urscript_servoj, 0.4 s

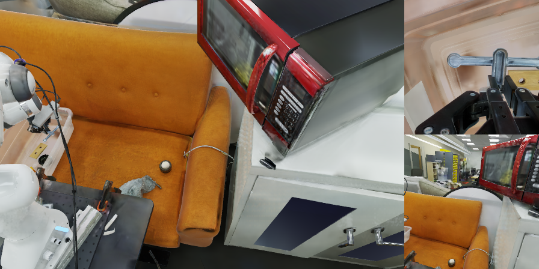R joints 24 76 13 -84 -26 154 -27, 481 382 158, -6 0 -100, -98 20 6, 13. Camera -107 -520 1339, 51 10 -85, 19 -98 0
servoj([0.4232, 1.3287, 0.2259, -1.4666, -0.4606, 2.6925, -0.4796])
rq_move(216)

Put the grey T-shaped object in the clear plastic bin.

servoj([0.4395, 1.5100, 0.2271, -1.2679, -0.4662, 2.6904, -0.5091])
rq_move(254)
